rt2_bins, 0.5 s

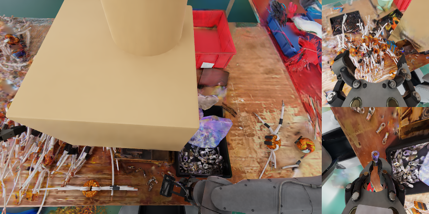R 167 -80 73, 8 25 -97, 96 -29 1, 12. L 351 447 393, 75 -31 -59, -37 -93 2, 121. Camera 197 24 802, 42 -1 -91, 0 -100 1

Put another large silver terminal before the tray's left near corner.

0 118 134 106 128 129 143 255 128 128 128 128 128 128 0
